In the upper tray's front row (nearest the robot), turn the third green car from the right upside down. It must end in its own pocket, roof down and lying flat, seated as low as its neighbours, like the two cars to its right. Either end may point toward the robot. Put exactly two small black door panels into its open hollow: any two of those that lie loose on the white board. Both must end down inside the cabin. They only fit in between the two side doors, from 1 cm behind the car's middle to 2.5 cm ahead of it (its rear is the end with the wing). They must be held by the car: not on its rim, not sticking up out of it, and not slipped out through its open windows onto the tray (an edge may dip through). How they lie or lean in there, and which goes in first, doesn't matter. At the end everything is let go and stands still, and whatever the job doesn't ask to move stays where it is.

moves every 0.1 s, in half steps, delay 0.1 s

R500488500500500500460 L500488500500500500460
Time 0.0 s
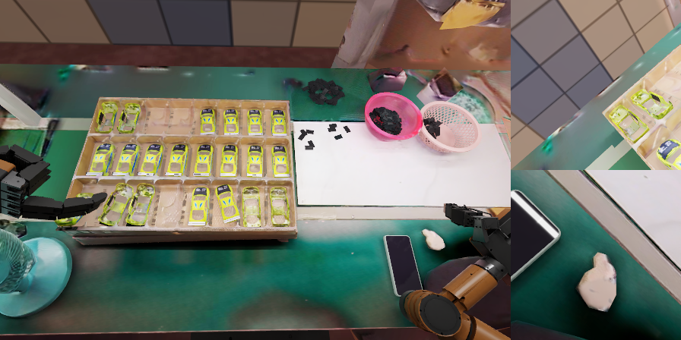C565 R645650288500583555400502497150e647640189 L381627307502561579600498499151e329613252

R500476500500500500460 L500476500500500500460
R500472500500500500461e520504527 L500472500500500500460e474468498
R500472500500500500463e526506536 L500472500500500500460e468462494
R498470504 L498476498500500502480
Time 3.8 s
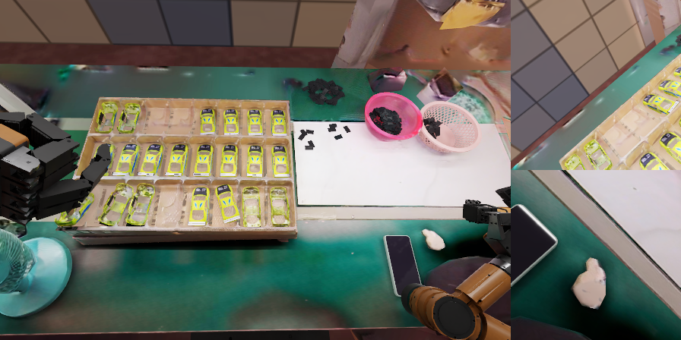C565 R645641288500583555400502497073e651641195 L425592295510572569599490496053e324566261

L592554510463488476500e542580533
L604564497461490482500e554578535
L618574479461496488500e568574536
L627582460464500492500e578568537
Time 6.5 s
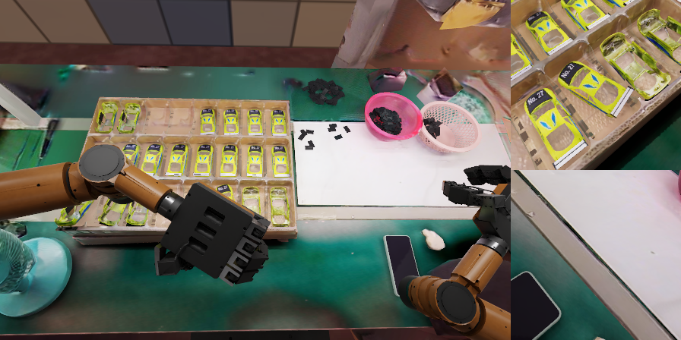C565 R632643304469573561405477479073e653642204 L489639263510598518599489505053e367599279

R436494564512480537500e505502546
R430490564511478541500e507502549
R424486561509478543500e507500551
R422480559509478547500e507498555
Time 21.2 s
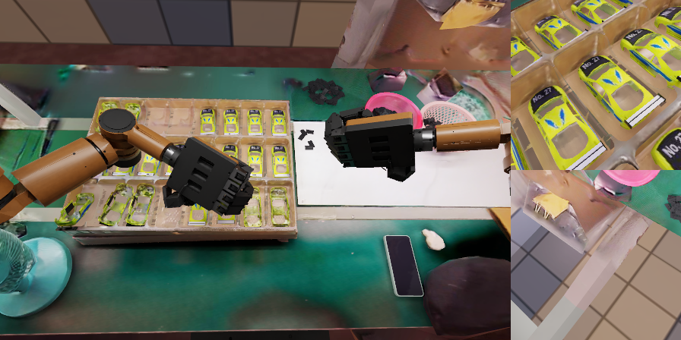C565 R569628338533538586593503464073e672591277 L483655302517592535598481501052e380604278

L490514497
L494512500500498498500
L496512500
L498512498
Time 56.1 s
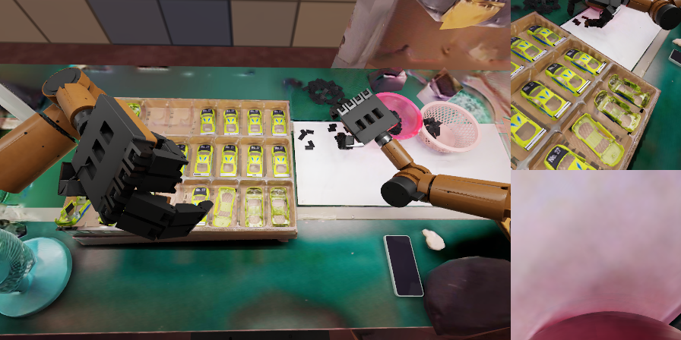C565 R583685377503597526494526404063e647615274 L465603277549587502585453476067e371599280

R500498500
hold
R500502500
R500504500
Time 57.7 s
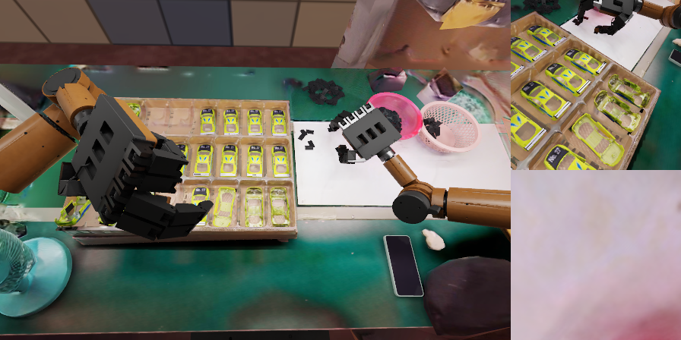C565 R582685363503597526494526404063e657614272 L465603277549587502585453476067e371599280

R495486512500494500500
R491494523500486502500
R492496528500484500500
R495498524500488498500
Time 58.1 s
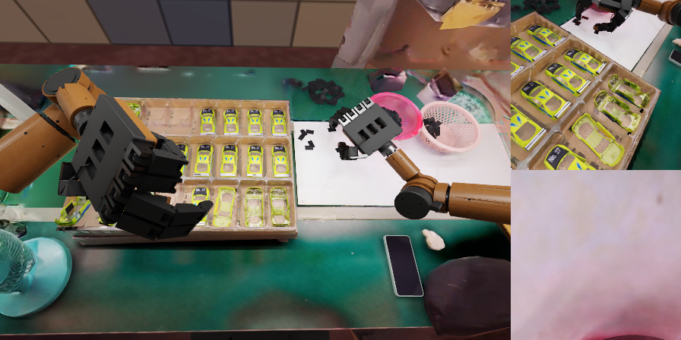C565 R580683366500597525500525403064e657613273 L465603277549587502585453476067e371599280

R493504522502482498500
R489510521502474498500
R495514514502486496500
R500514504
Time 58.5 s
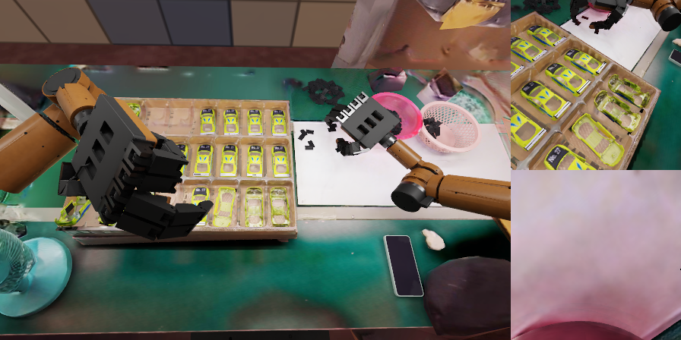C565 R579684371497597525513526404064e651613275 L465603277549587502585453476067e371599280

R500510494
R500504492
R501504488
R503506484
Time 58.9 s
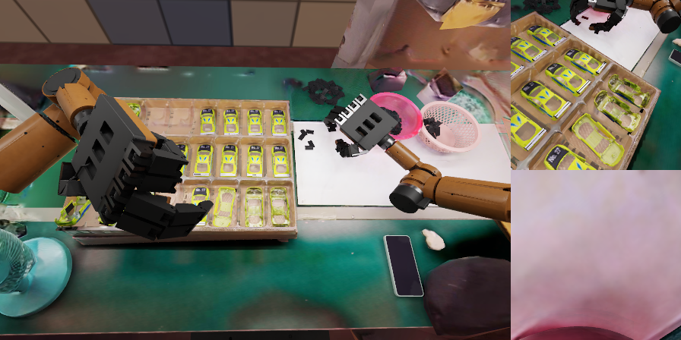C565 R578686370498597526514526405063e650614274 L465603277549587502585453476067e371599280

R505504478498504500500
R506502474500510500500
R504500472500512502500
R501500478498508502500
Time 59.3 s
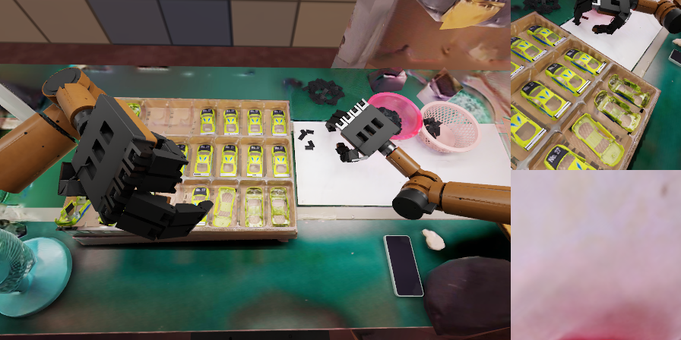C565 R580687365500596527510527404063e655614273 L465603277549587502585453476067e371599280

R503500478498510502500
R506500474500514502500
R504500470498514502500
R504502470498514502500
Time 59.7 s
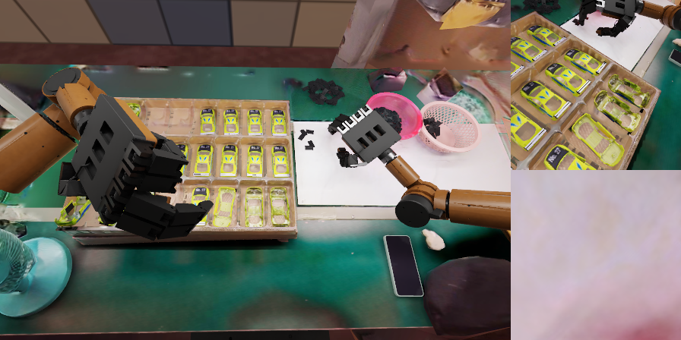C565 R581686360502596526501526404063e659615270 L465603277549587502585453476067e371599280

R502500472498514502500
R500502472498512502500
R500500472500510502500
R502500470500510500500
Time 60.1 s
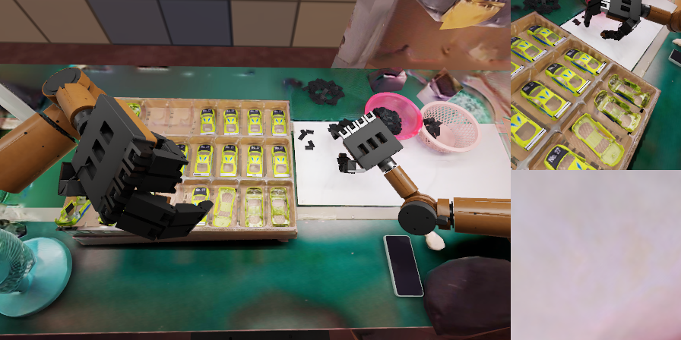C565 R581686354504597526491526404063e660616268 L465603277549587502585453476067e371599280

R500502470498510500500
R500502470498510502500
R500500470500510502500
R500502476500508500500
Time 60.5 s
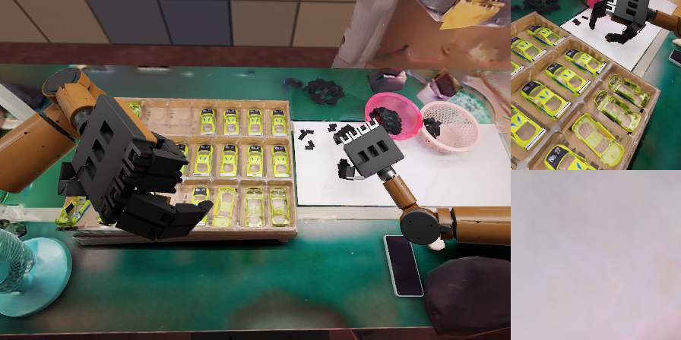C565 R582686348506597525484526405063e661618266 L465603277549587502585453476067e371599280

R498502476
R498500472
R500500472
R500502472
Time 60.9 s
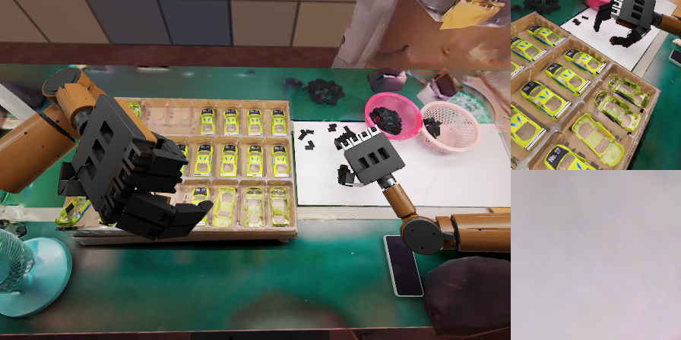C565 R582686343507597525481526405063e661620264 L465603277549587502585453476067e371599280

R500502472
R498500472
R499500480
R499502480
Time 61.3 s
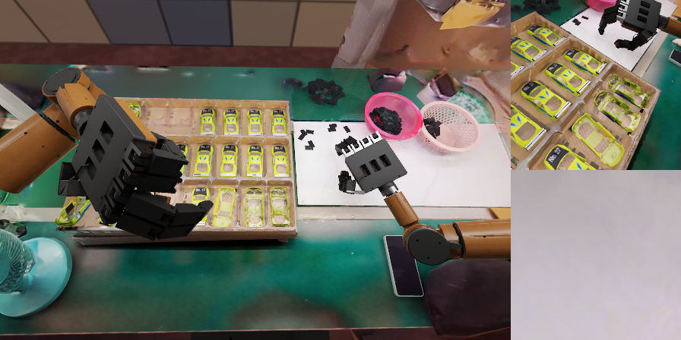C565 R581686337506597525481526405063e663621262 L465603277549587502585453476067e371599280

R500502474
R498500470
R498500472
R500502474
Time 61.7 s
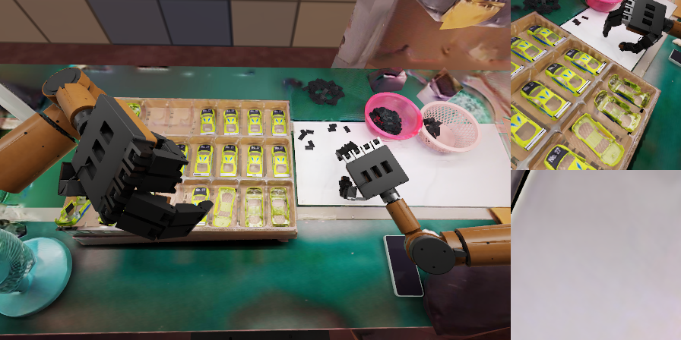C565 R581686332507597525481526405063e664622261 L465603277549587502585453476067e371599280

R500502476
R499502478
R499500480
R499500482
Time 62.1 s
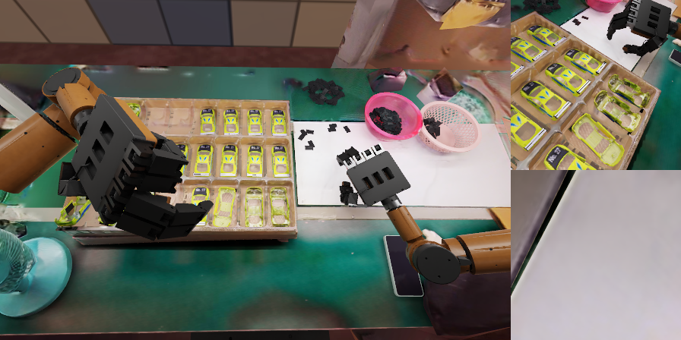C565 R581686327507597525481526405063e664623259 L465603277549587502585453476067e371599280

R499502484
R499502486
R499500486
R499500488
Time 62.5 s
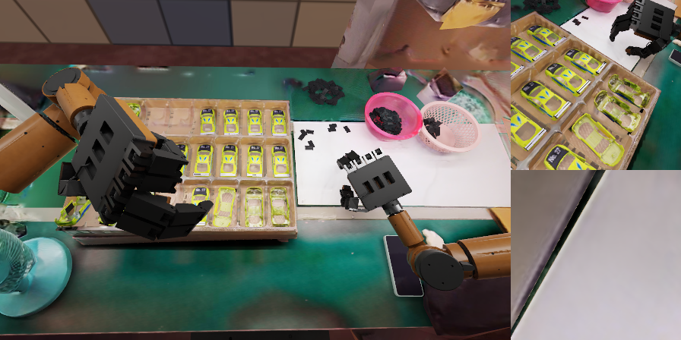C565 R581686324507597525481526405063e665623258 L465603277549587502585453476067e371599280

R501500490
R501500490
R500502492
R500502492
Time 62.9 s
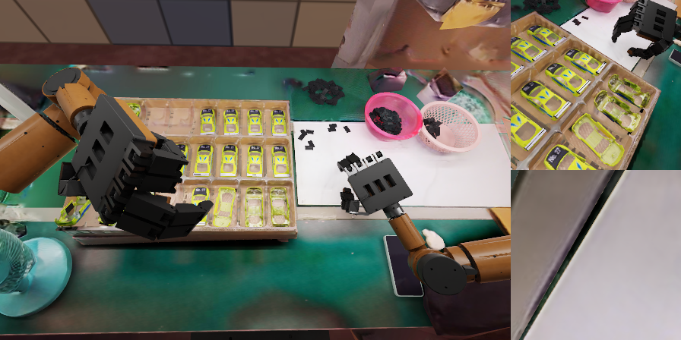C565 R581686322506597525481526405063e665624257 L465603277549587502585453476067e371599280

R499500492
R498500494
R500500494e505508486
R500500494e507508484
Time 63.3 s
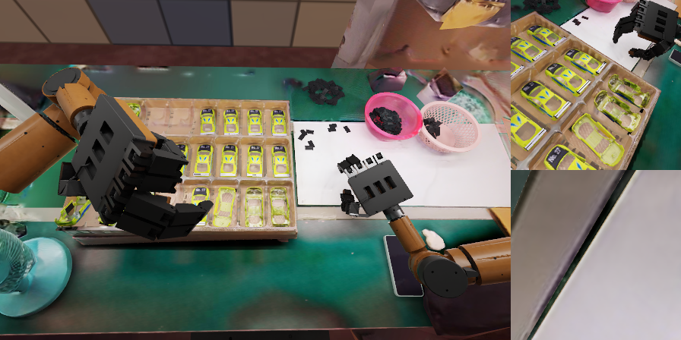C565 R581686321507597525481526405063e665624256 L465603277549587502585453476067e371599280

R500502494
R500502494
R500500496
R500500496
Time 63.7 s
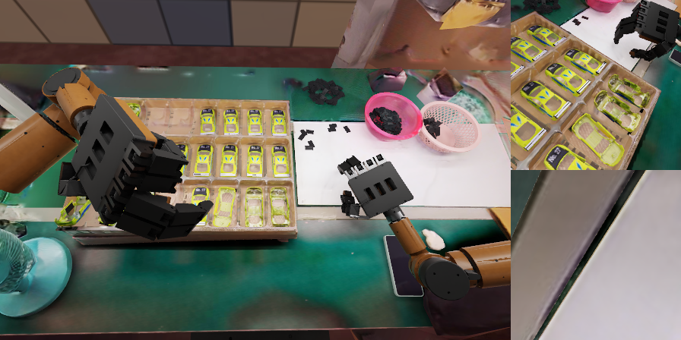C565 R581686320506597525481526405063e666625254 L465603277549587502585453476067e371599280

R500500494
R500500494
R500502494
R500502496
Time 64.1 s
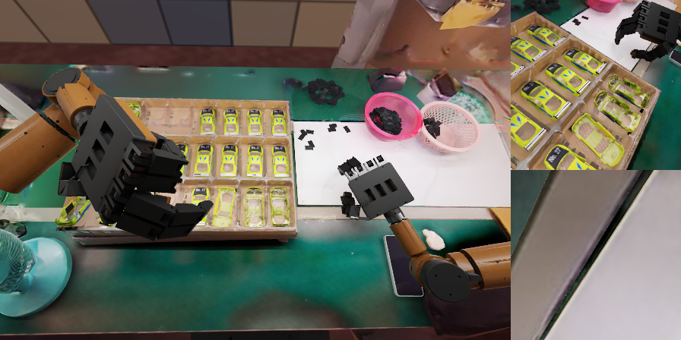C565 R581686319506597525481526405063e666625254 L465603277549587502585453476067e371599280

R500500496
Re505506488
Re505506488
hold
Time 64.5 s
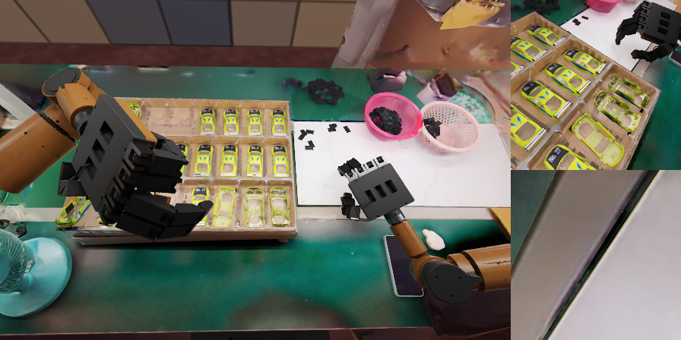C565 R581686318506597525481526405063e667626253 L465603277549587502585453476067e371599280

hold
hold
hold
R499500488
R500500476
